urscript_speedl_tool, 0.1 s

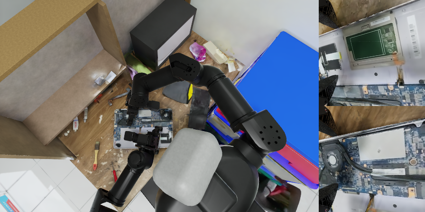R -182 1085 256, -30 94 -16, -4 -18 -98, 92. L 7 1084 120, 29 95 11, 17 -16 97, 92. Camera 1092, 0 96 29, 100 0 0

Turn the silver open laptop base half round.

speedl(in_tool([-0.018, 0.010, 0.011, -0.05, -0.09, -0.28]), a=5) # right
rq_move(0) # right
speedl(in_tool([-0.002, 0.055, 0.017, -0.10, -0.13, -0.40]), a=5) # left
rq_move(3) # left
